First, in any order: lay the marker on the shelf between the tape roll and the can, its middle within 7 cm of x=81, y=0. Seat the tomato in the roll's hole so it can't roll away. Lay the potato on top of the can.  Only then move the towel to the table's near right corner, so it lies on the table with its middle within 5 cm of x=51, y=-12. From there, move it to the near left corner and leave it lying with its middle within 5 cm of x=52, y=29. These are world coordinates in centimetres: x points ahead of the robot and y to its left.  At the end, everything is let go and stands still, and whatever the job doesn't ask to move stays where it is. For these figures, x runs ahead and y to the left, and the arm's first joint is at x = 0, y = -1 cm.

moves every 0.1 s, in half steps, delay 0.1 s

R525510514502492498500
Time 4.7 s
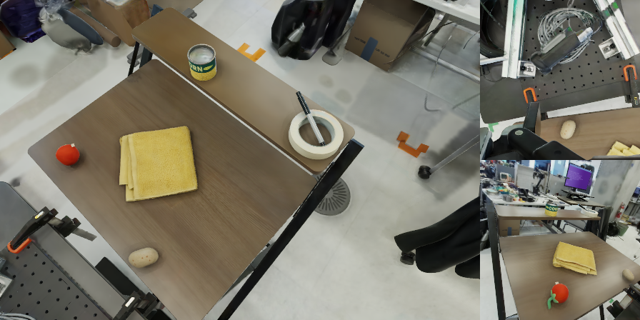C563 R406560264489596475436512576088e350488181

R551520526504484497500
R575528538505478495500
R566524530501482496500
R570526531501480496494
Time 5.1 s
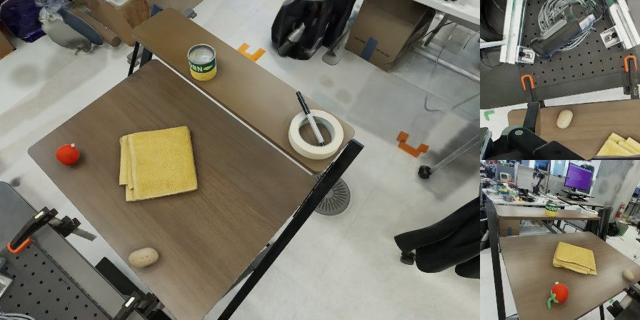C563 R411562267492597477432511572088e352487183

R577522536503476495494
R590522544505472493495
R573514535503478495500
R575514536503478495500
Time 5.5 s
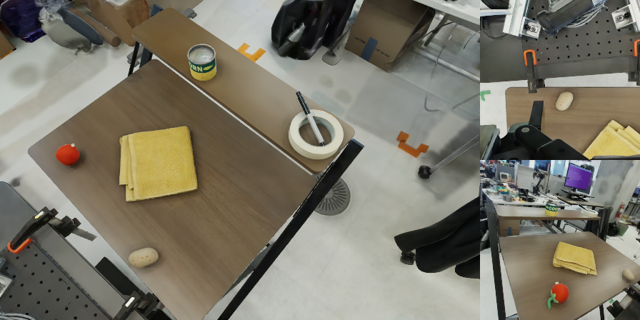C563 R421567272496598478425512565082e356484188

R579516540503476493500
R591520546505474493500
R571514535501480496500
R575516536501478496494
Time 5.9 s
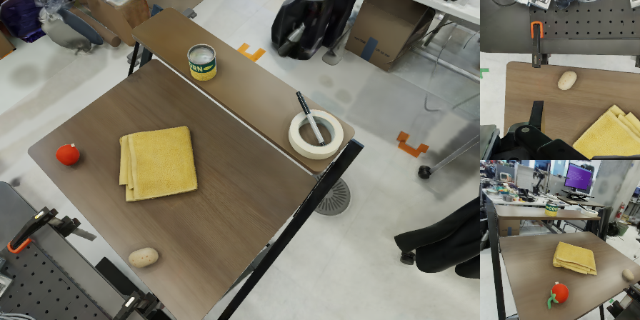C563 R430571277501598480419512557082e361482193

R581518539503476493494
R593520546505474491495
R574514535503480493500
R577516536501478494500
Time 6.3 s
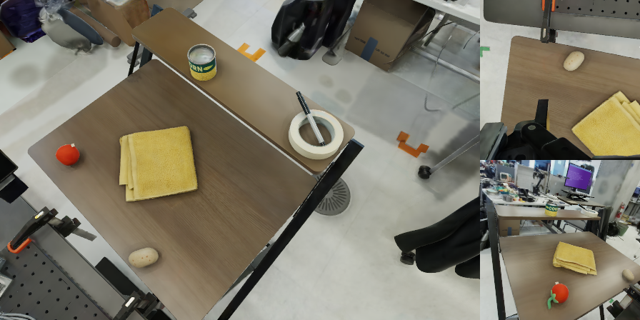C563 R440574282505598483414513549076e366481199

R583518539503476493500
R595522545505472493500
R576516534503480495500
R579518536501480494493
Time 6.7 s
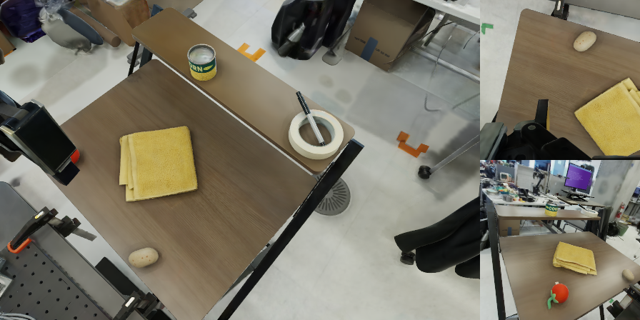C563 R449578287509599486409514540076e372480205

R584518541503476493493
R595522547505472491495
R577516536503478493500
R581518536501478494500
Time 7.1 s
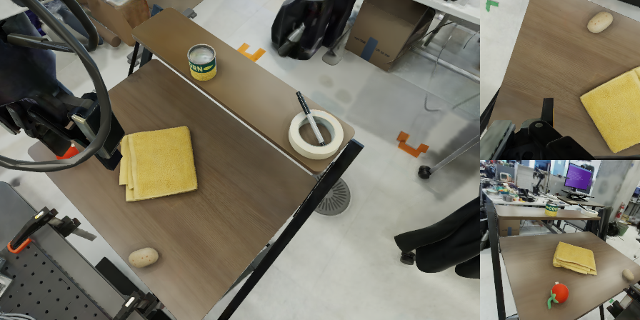C563 R458582292512599489406515530069e377480211

R585518539503476491500
R595522545503474491500
R577516536503480493500
R581520537503478493493
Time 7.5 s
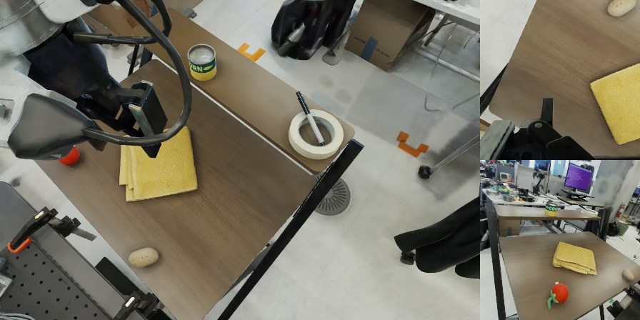C563 R468585297515598492404517521069e383481217

R586520541503476491493
R595522547505472491495
R577516536503480493500
R579520538503478493500
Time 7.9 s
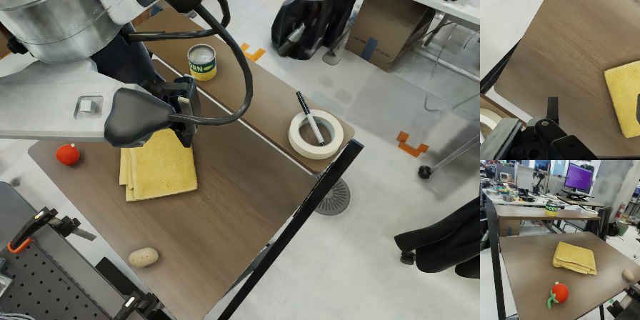C563 R478589302519598496402519511062e389483222

R584520543503476493500
R593522550505474493500
R575518540505480495500
R576522542505480495493
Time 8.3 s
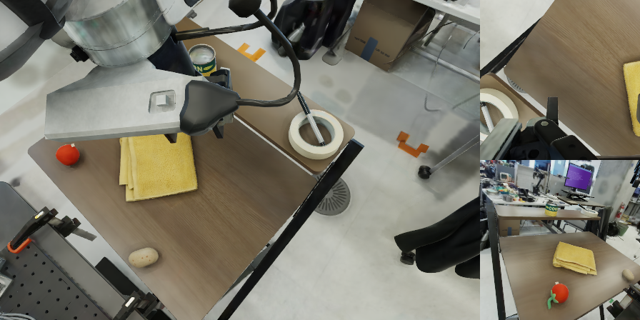C563 R488593306522598499402522501062e395486228

R579522548507478495493
R588524555507474495495
R572518545506480497500
R576520546506480497500
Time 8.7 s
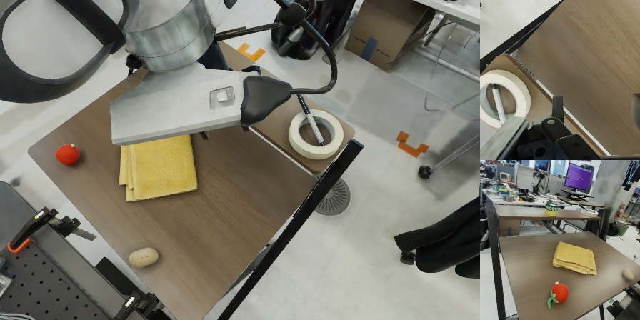C563 R497597311524597503403525491055e401489233

R579522552508478497500
R589524559509474494500
R571520549508480497500
R575522551508478497494
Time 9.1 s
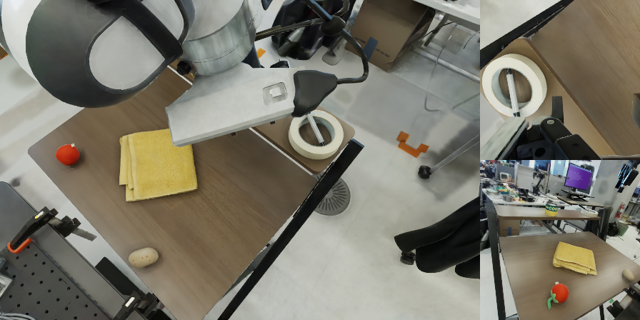C563 R507600316526596507405527482056e407494238

R578522554510476496494
R582522558509474494495
R571518549510480496500
R566518546508482497500
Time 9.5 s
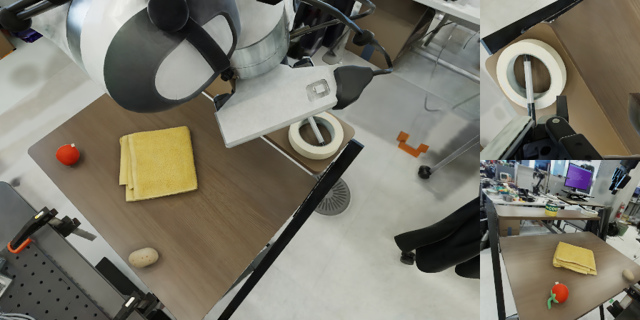C563 R516604321527596512408529472050e414500242

R558514543508484497500
R553510542508484497500
R549508539508486497500
R542506536508488497500
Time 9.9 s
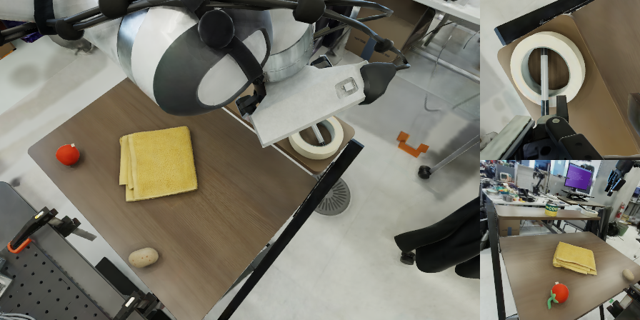C563 R523607325527595514411530466050e420505244

R537502530508490499500
R533502529508492499500
R531500527508492499500
R528500526508492499500
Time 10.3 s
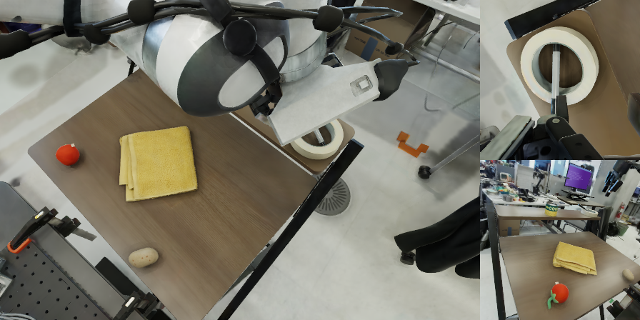C563 R527608327527595516413532463050e423509245

R528500524506492499500
R522500521506494499500
R517498519506496499500
R513496516506496499500
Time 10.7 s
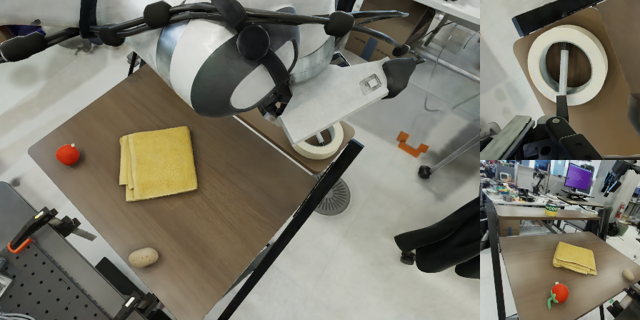C563 R530609328527595518414532461050e424511246

R510494515506496499500
R510492515506496499500
R510492513506498499500
R508494511
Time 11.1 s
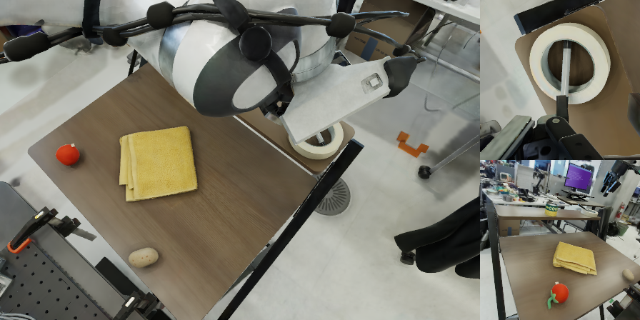C563 R530609329528594519414533461050e425511246

R505498507
R503500506
hold
hold
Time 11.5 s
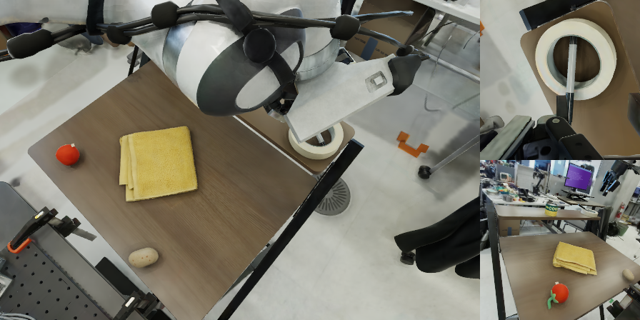C563 R531609330528594520414534461050e425512246

hold
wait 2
R499520520509500503500
R501540544517502503500
R505552554519502505500
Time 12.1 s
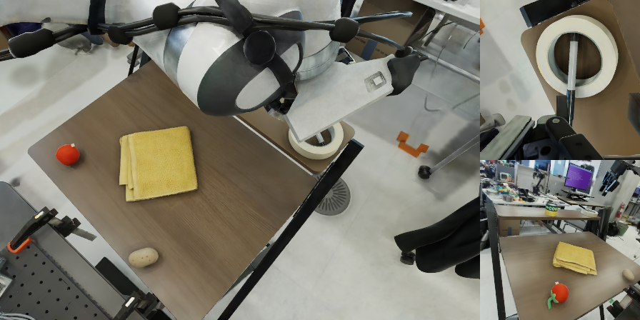C563 R531609332527594523414534462050e426513246

R508562562521502505500
R511566567525502504500
R513558565523502502500
R515562565523502502500
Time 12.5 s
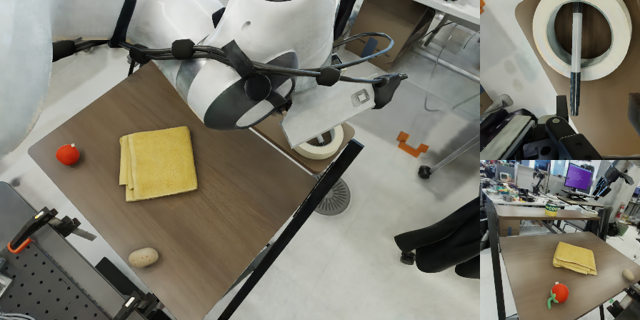C563 R531618341525591533413536467050e430520248

R517560564523502502500
R516558562521502503500
R514542546514502502500
R514536538508500501500
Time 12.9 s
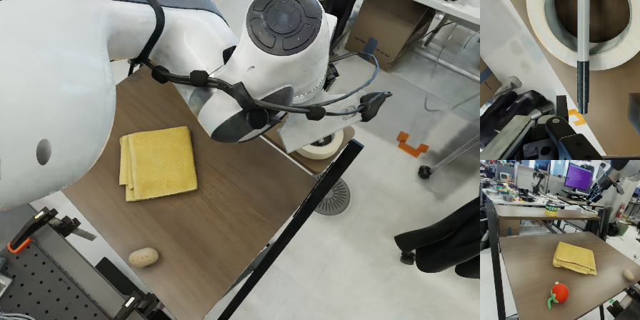C563 R532627349524587542412538472050e435529250

R511530533
R511528531
R509528529
R506526525
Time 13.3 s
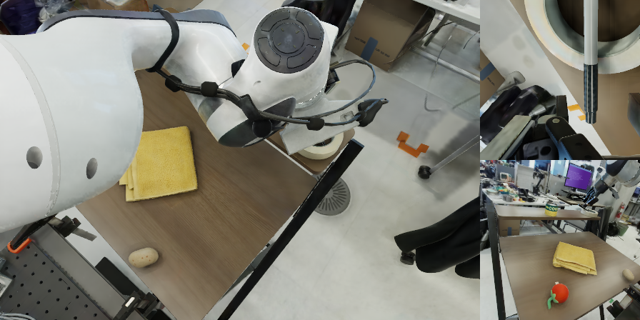C563 R534632352524586544411538474050e437535251

R502522524
R500520524
R499514520
R497514519
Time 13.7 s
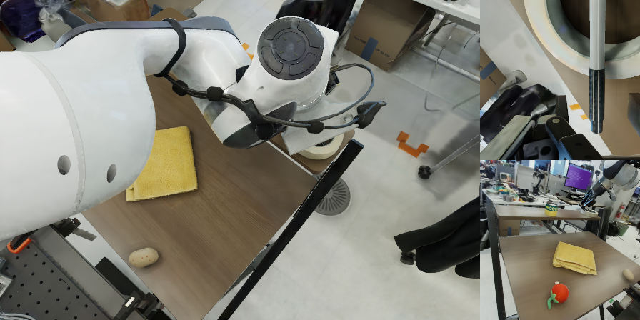C563 R536635354525586545411539475050e438540252

R497514517
R496512513
R494510511
R493508507
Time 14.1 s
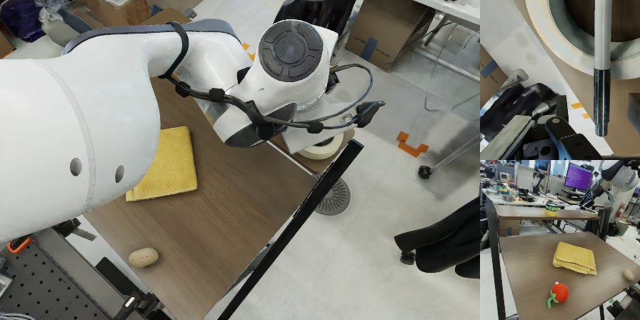C563 R536636356525585546411539475050e438542253

R493506505
R491504506496498501460
R491504506496498501460
R491504506496498501460
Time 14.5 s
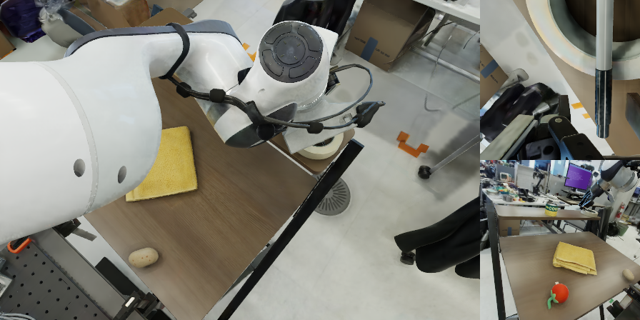C563 R536637356525585546411539475042e438543254

R494504501496498501463
R500504498496500499473
R503502495496500499482
R503502495498500498488
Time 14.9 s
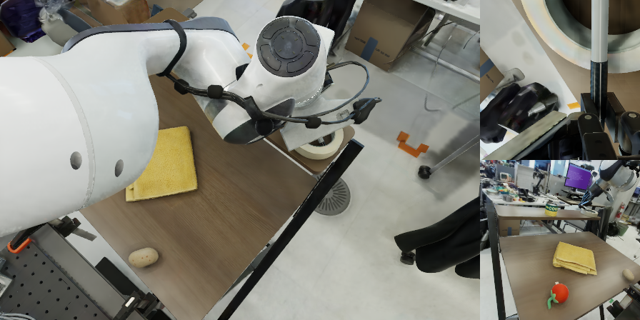C563 R535637357524586545412539474013e438543254

R503502495498502500488
R503502495500502500488
R503502495
hold
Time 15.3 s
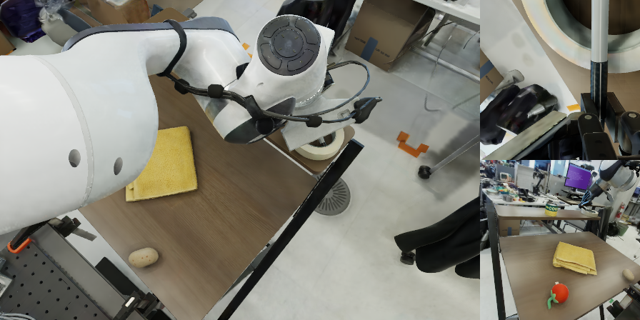C563 R535637357524586545412539473013e437543255

hold
R491472509486496502490
R481442519470492505490
R455438536466492505490
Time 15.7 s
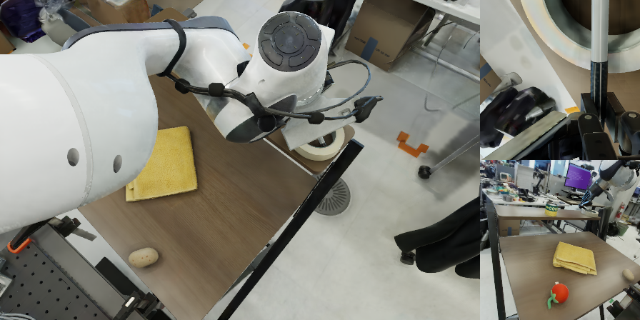C563 R535637356523588542412537471013e437543255

R433442551468492503490
R423462551472492503490
R416486544474492502490
R417500538476494504490
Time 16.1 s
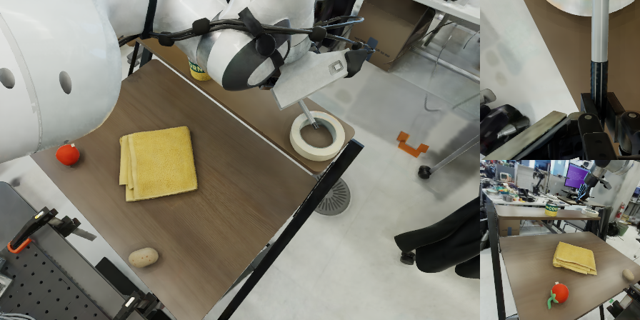C563 R526630363519594528412529462013e432543262

R418508534478494504490
R419518536478494504490
R421526537478494504490
R427532536480494503490
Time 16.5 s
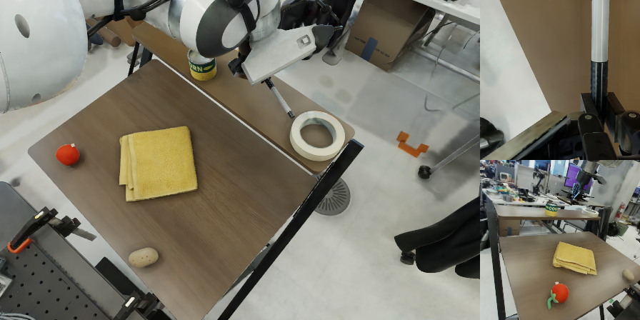C563 R513631368517597516413522456013e426544267

R448526531486494502490
R466530526492496501490
R479534520
R486534514
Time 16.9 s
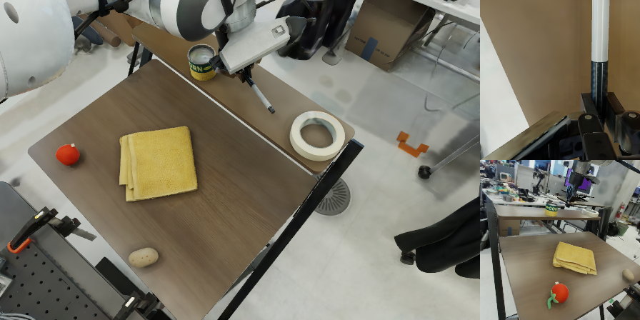C563 R504636372515598508414518452013e423550271

R486532512
R486526512
R488518516
R489516518
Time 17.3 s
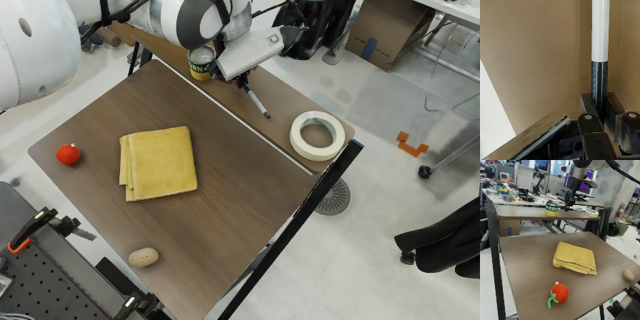C563 R502641372515599507414516452013e423553272

R491514518
R491514518
R493512517
R495508517506498497490
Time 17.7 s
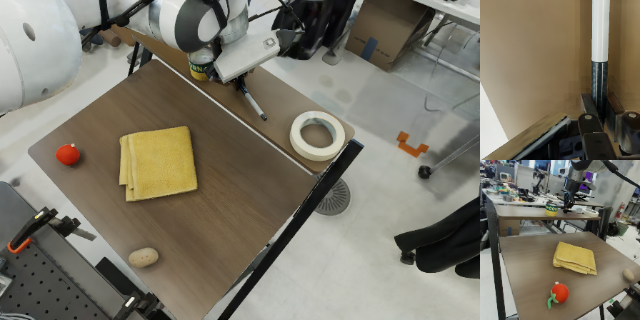C563 R501644372514599506414515452013e422555273

R499504516506498497490
R498502514506498497520
R498502514506498499520
R498502512506498499520
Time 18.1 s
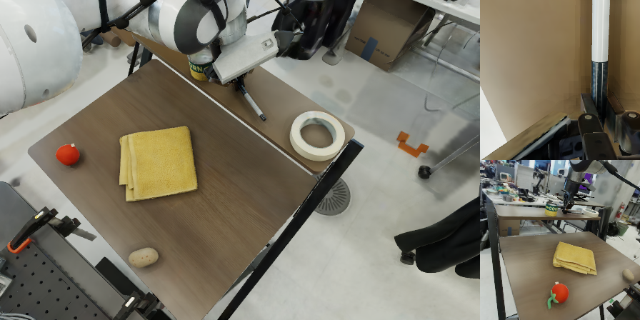C563 R500644373515599506414516452017e422555273

R498502512506498499511
R496502511
R493502505
R492502503
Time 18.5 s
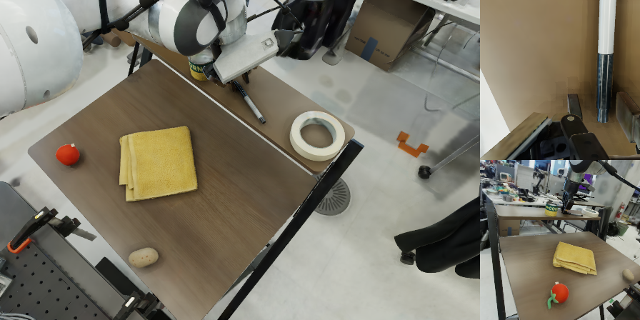C563 R501645374516598508414518452033e422556273

R494500499
R493500497
R493500497
R493500497
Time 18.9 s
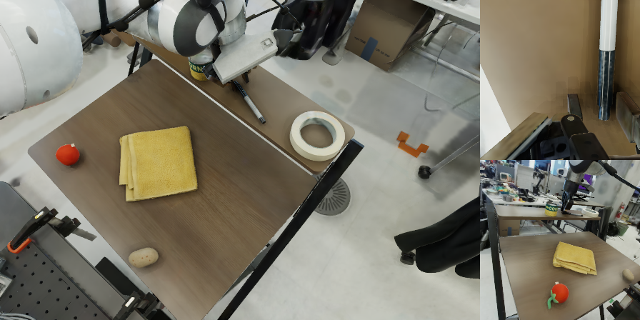C563 R501645375517598509415519452033e422555273

R493500497
R495500497
R495500497
R495500497
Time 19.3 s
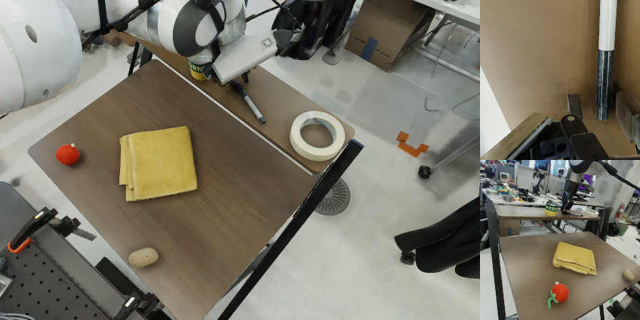C563 R501645375517598509415519452033e422555273

R496500499
hold
hold
hold
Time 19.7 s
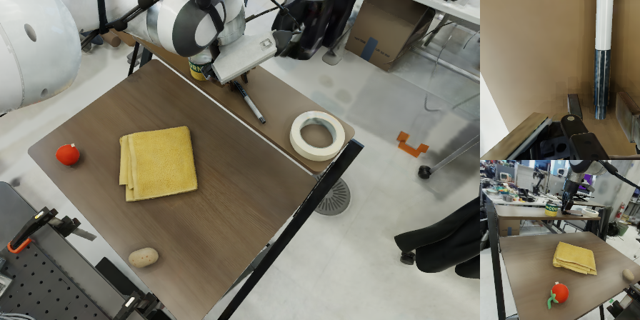C563 R500645375516598509414518452033e422553273

R485458492
R471416484
R446410476500510502508
R424418470503520504508
R411442464505528503507
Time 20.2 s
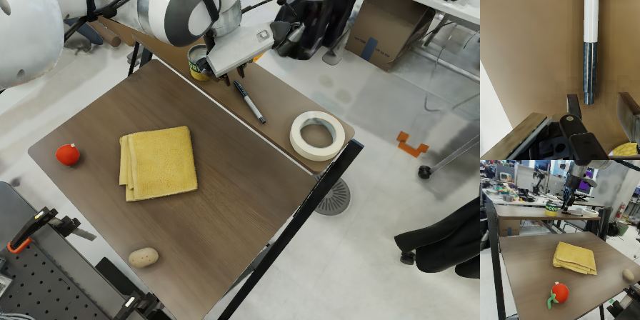C563 R497637374515598509414517453037e420544272

R402472457505532503508
R401488451505532503508
R403496449507534503508
R433492460504526501500
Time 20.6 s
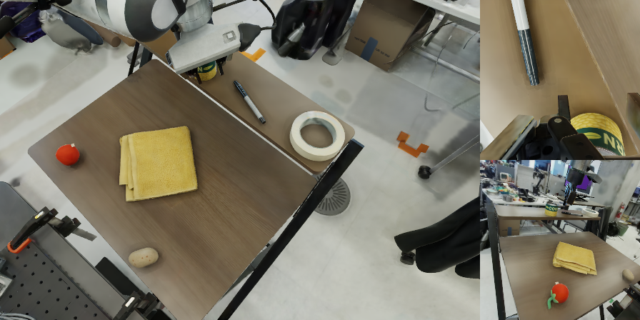C563 R483634370512599510407515465048e415528269

R435492462504524499507
R433492464506526499507
R424496466508528499505
R441492475506522499500
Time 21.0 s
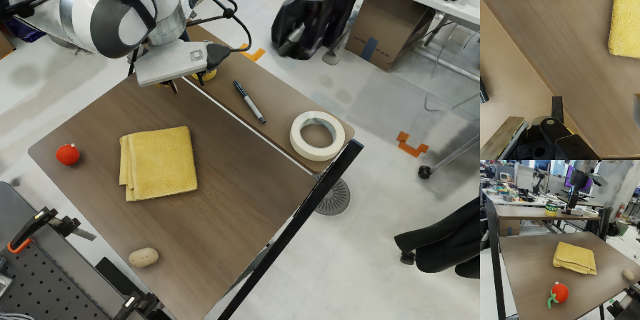C563 R471636364511599510404513476056e410518266

R440494477506522499505
R438494478508524499505
R427500477508528499505
R445496485508522497500
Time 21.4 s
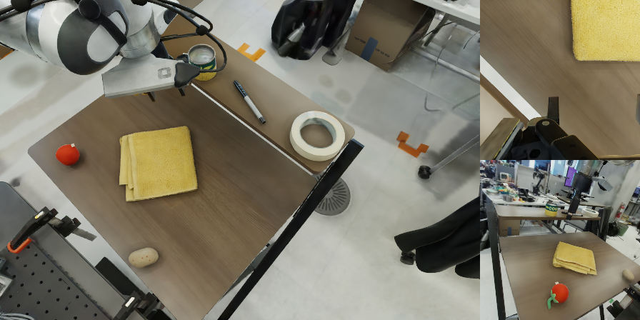C563 R460638359510599510401511487061e406512264

R441498485508522497500
R439500486508522499500
R428504481508526499500
R448498490508520499500
